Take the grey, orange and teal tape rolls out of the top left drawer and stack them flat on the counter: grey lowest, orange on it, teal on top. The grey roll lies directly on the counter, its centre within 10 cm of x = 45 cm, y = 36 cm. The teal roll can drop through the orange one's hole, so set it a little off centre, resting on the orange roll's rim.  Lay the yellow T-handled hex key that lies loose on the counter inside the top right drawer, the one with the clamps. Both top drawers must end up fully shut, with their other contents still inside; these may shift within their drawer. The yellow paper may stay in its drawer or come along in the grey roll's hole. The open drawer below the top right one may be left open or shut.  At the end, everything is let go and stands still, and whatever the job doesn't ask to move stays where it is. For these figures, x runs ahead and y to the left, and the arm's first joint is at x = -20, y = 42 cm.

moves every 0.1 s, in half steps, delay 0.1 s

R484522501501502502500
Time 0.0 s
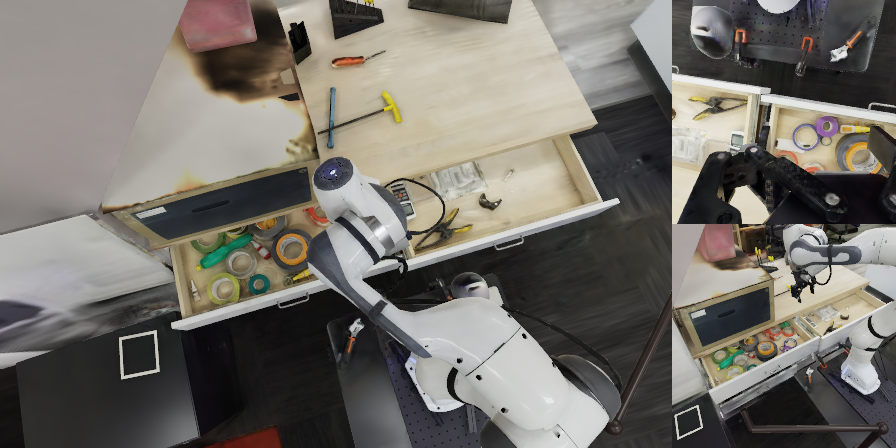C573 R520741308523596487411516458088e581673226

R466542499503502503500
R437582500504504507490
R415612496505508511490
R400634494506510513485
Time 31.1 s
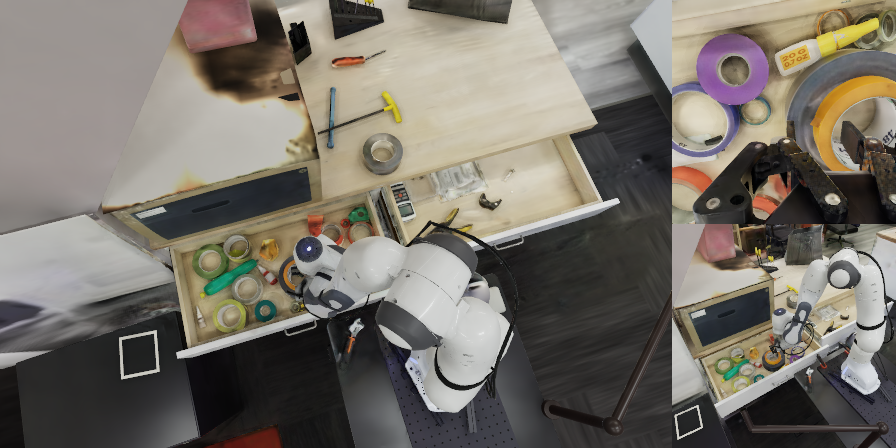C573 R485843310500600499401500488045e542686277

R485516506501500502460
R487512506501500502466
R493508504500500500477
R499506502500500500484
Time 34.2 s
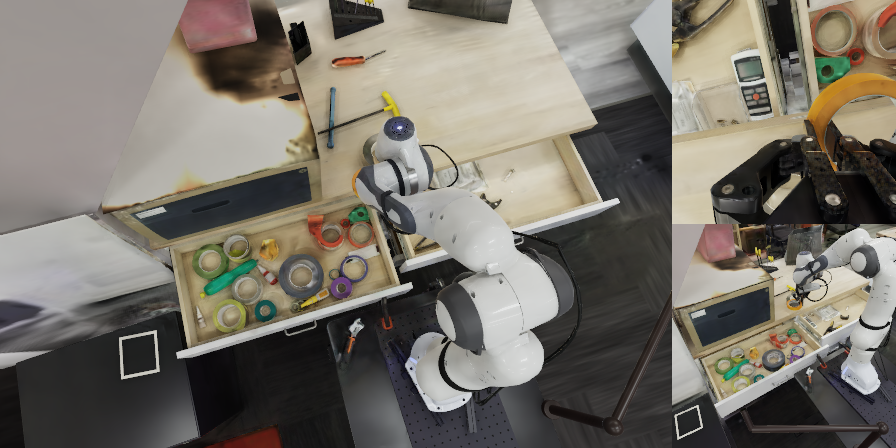C573 R541796378502600503400502491016e570676275

R555502659491494505490
R547506645491494505490
R539508632493494506490
R521522592493492506490
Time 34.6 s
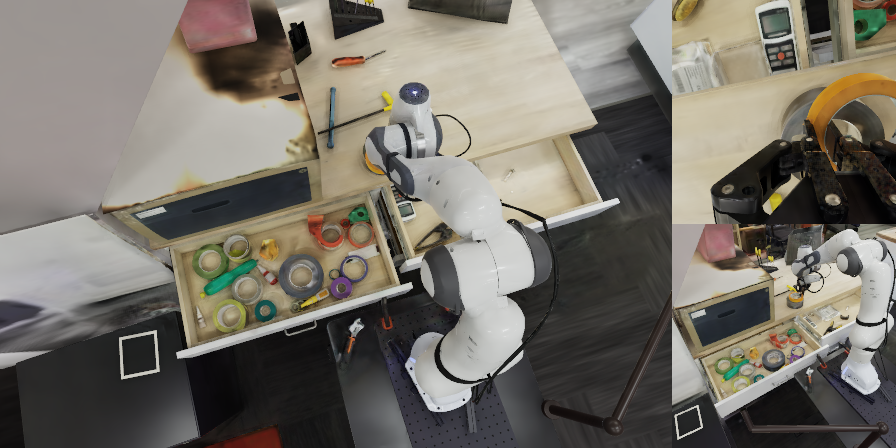C573 R552798402503600502400503491016e566685291

R507532558494492508490
R496534528494494508490
R488530510494494508490
R487512504496494509490
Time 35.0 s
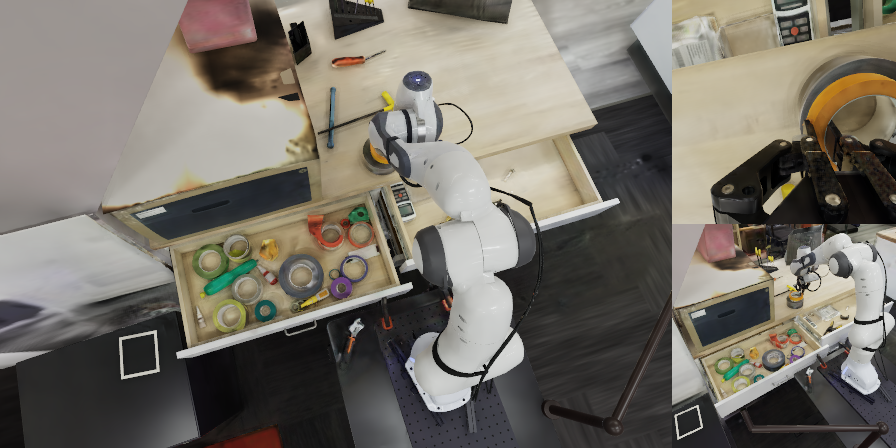C573 R553805407504600500401504491016e565690298

R488496501499494511490
R488486501499494511490
R487484500499496511490
R487484500499496511490
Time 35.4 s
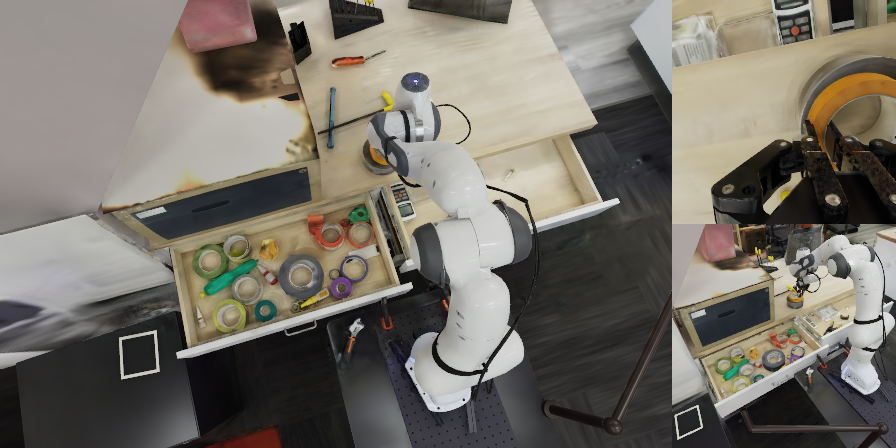C573 R553806407504600500401504490015e565691299

R489486499499496511490
R491488498498496509490
R496490495499496504490
R498492492
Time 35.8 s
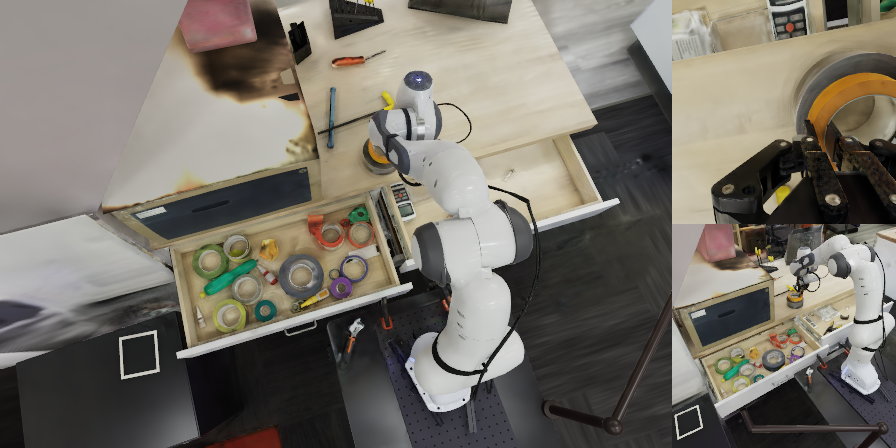C573 R552805408500600500401500488015e565691299

R497492490
R497492490
R500494492
R502496493
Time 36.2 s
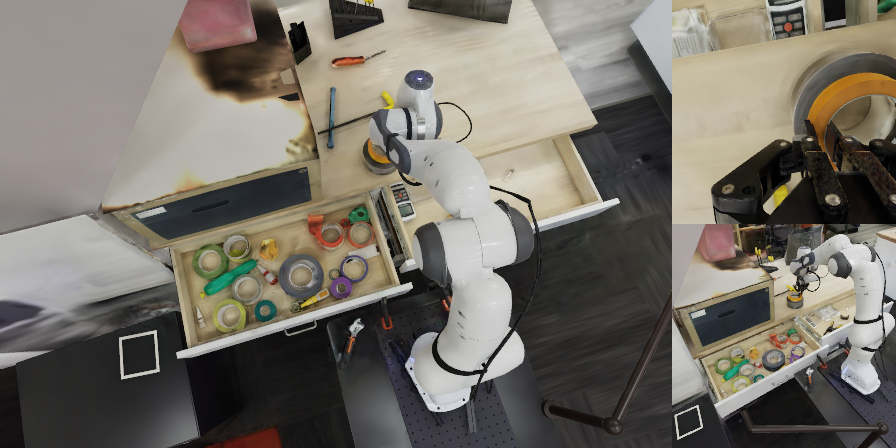C573 R552804408500600500401500488015e566691299

R503500495
R503502495
R503504495
R503504495
R503502497
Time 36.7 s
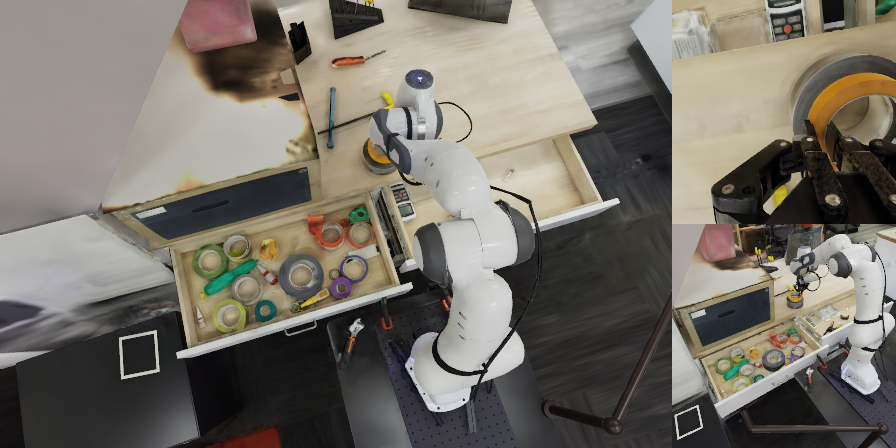C573 R552804407500600499401500488015e566691299

hold
hold
hold
hold
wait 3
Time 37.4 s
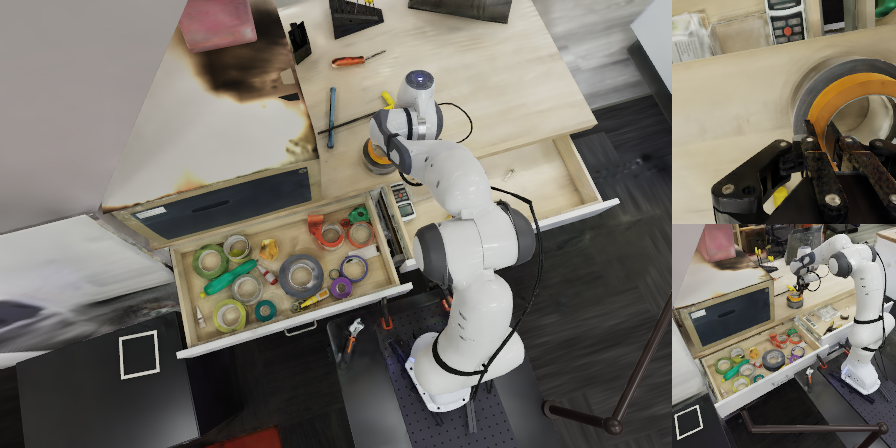C573 R552804407500600499401500488015e566691299

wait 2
R499506502
R497512503
R495516504
R493520506
R492522507
R488526510
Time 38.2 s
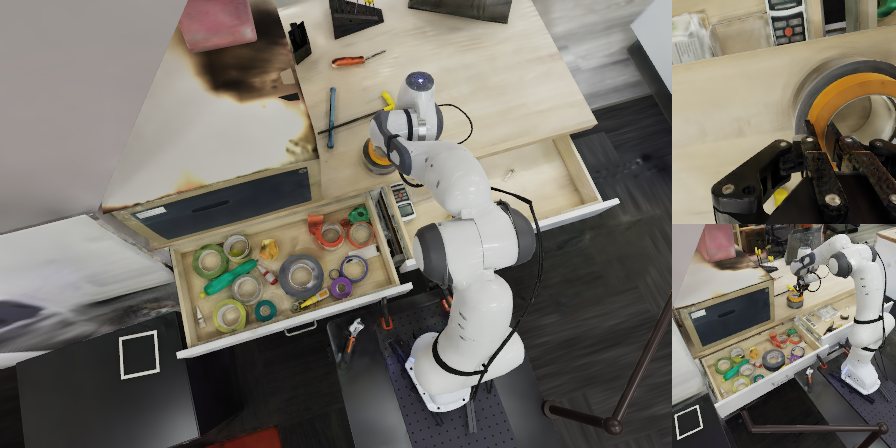C573 R552805407500600499401500488015e566691299

R488524510
R489520512
R491516511
R491514511
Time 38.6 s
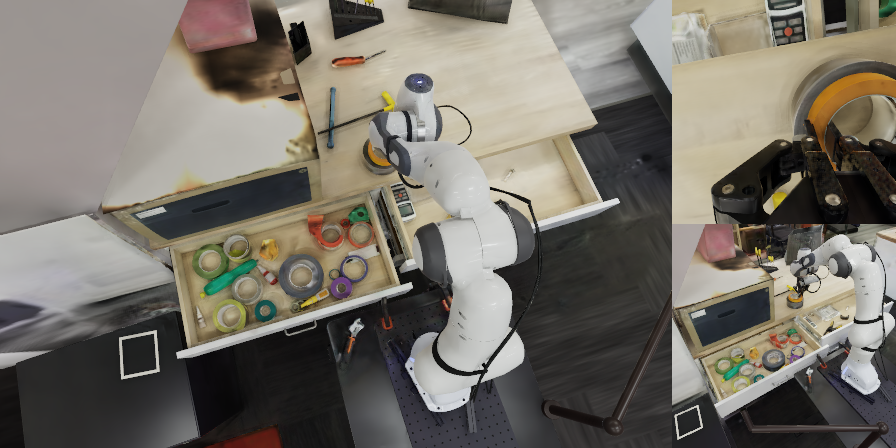C573 R552806407500600499401500488015e566691299

R491514511500500500524
R491514511500500500524
R493514510500502500524
R493512510500502500521
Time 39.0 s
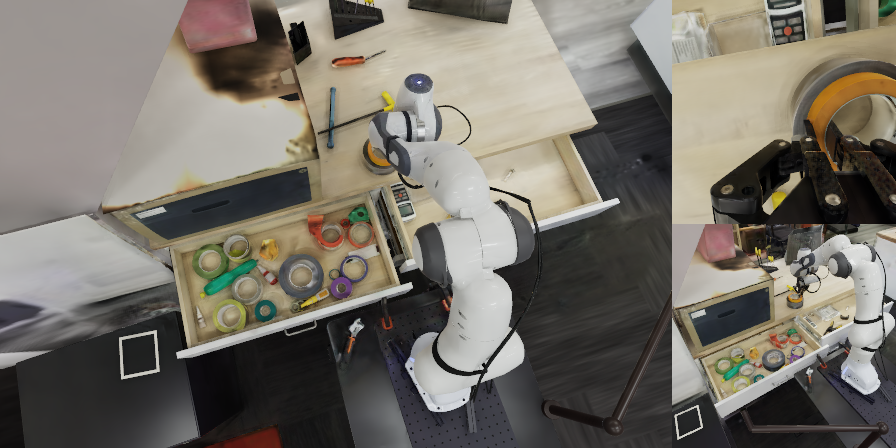C573 R551807407500600500401500488027e566691299

R495480506500500500512
R497444503
R492430479
R486426452498498501500
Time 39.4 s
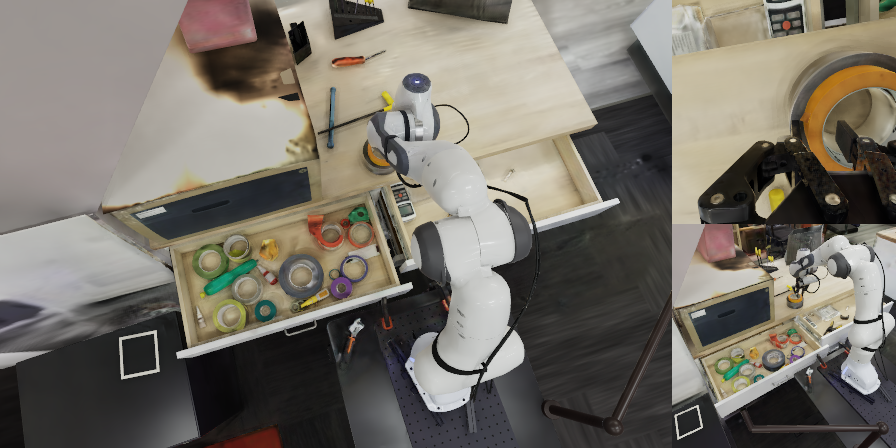C573 R550804409499600501401500487039e565690298

R471440400
R458458358496498499500
R450474321495496497500
R446480303
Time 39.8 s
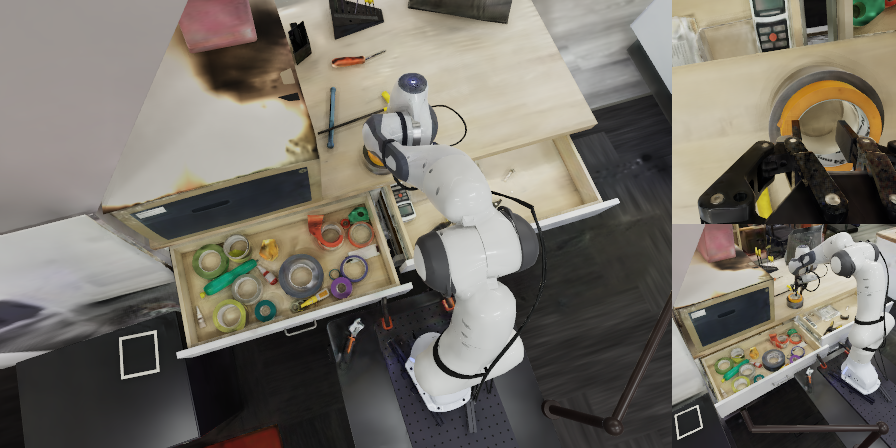C573 R543800398499600499401499485039e566685291

R445484297499496498500
R447486297
R442492302502496499500
R438498310
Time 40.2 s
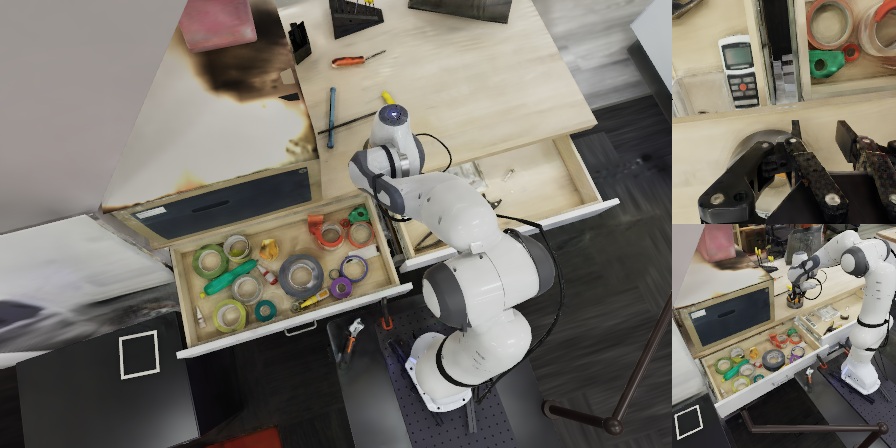C573 R531800373499600497402499483039e567677277

R430506318504496499500
R425514328504496499500
R418524341506496498500
R413532353506496498500
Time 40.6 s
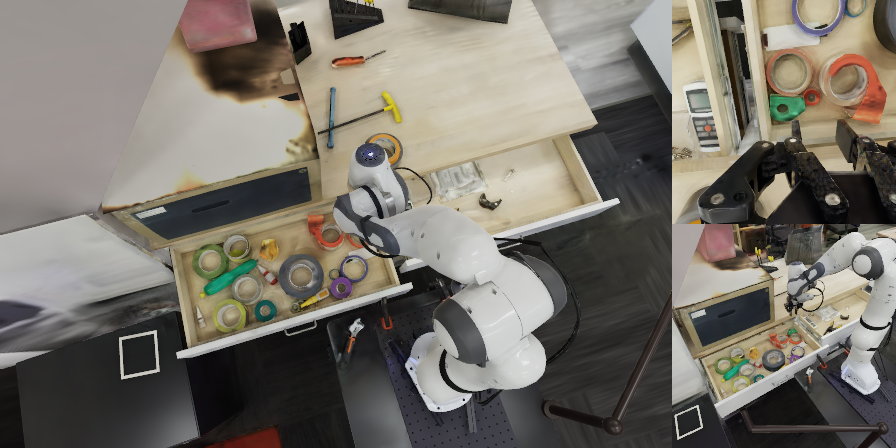C573 R516804349499600498402499480039e567674266

R408538362504496499500
R406542371
R402546379504496499500
R399550382
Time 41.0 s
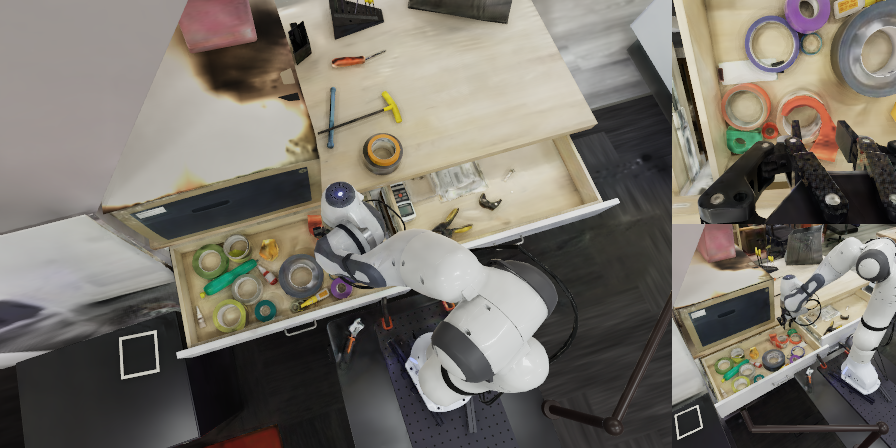C573 R496811327499600499403498477039e563674263

R397556384501496498500
R396558387
R393560392501496498500
R388558395
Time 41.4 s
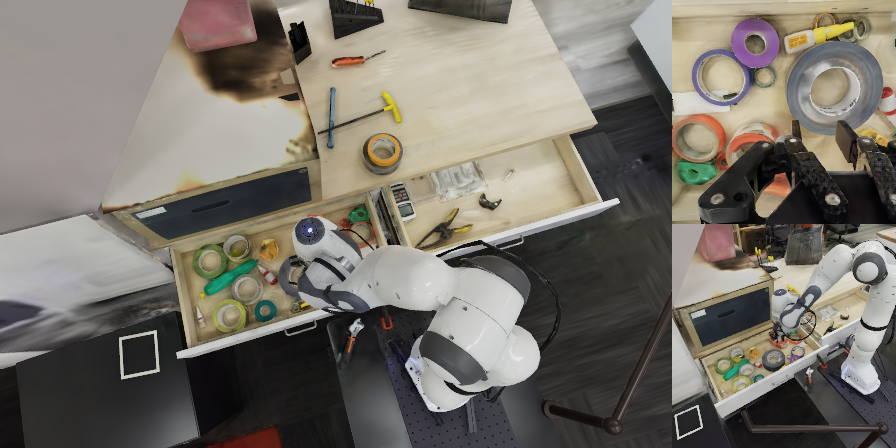C573 R481818310499600499403499474039e556676265

R383560399501496498500
R381562399
R388576410499498498500
R395588420499498498500
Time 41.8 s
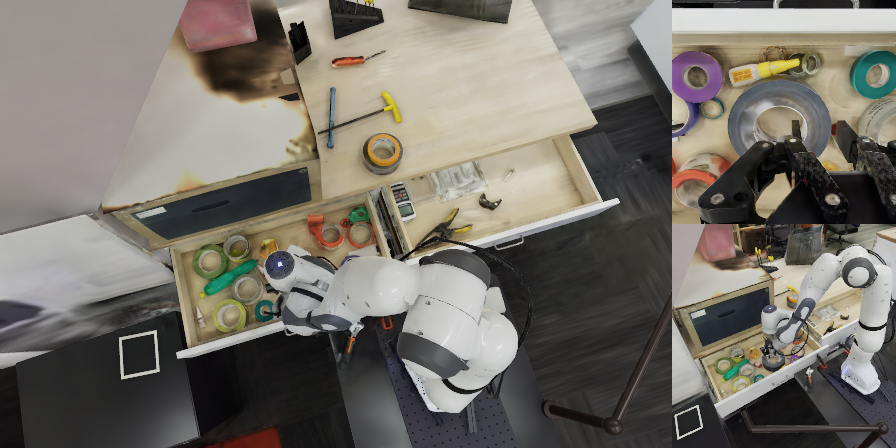C573 R462828291499600499404499472039e542683268

R414604440
R429614456
R447610476
R461600488
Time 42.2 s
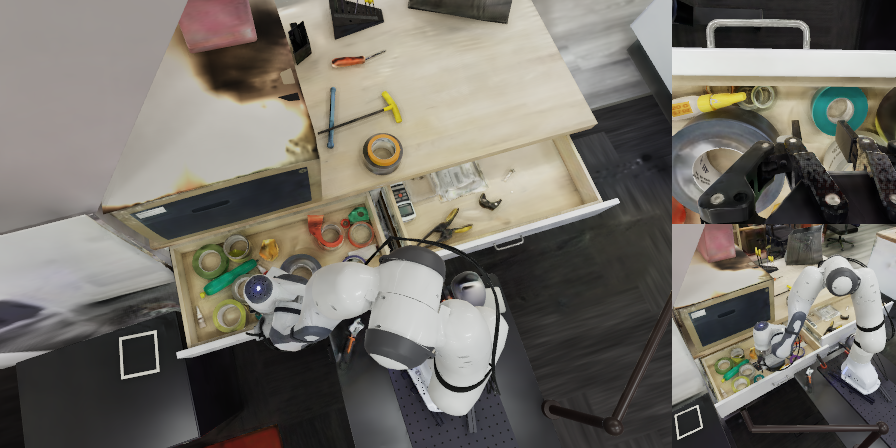C573 R452842282499600498404498471039e531691271

R475566501
R486534508
R491508513
R496494514
